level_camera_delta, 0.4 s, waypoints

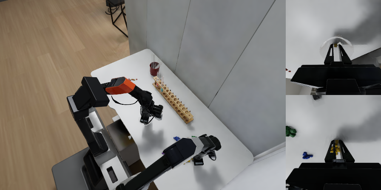R 291 1012 247, 0 100 -1, 4 -1 -100, 12. L 13 1005 492, 0 100 0, -22 0 -97, 16. Camera 1025, 0 82 57, 100 1 0

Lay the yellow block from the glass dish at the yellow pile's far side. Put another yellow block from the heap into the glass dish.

R497485501500499500501 L499482502500500500501
